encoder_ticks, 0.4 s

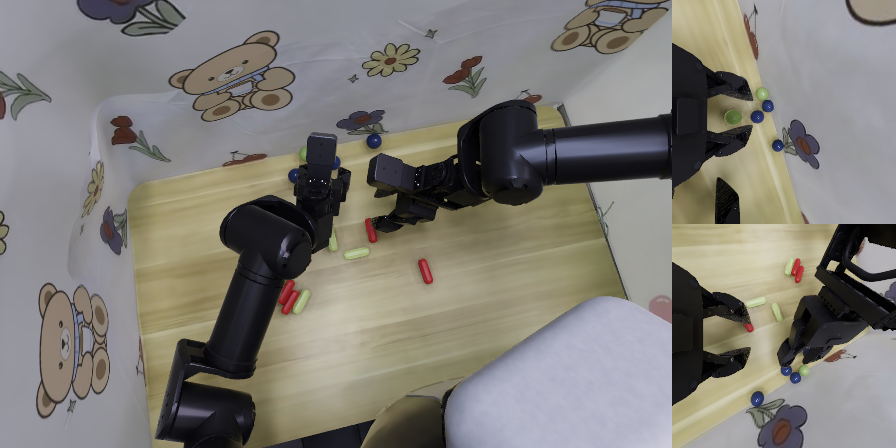R joints -83 -36 107 -106 -82 42 -9, 404 -9 73, 18 41 -89, 92 -39 1, 46. L joints -21 21 -30 -104 54 63 34, 512 70 61, 61 -22 -76, -34 -94 -1, 47. Camera 197 125 956, 21 -5 -98, -22 -97 0
1100,1643,3271,840,1111,2521,1941,46,1814,2292,1707,862,2665,2761,2437,47

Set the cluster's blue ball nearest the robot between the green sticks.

1159,1565,3240,825,1115,2436,1889,49,1797,2273,1687,897,2649,2746,2430,48
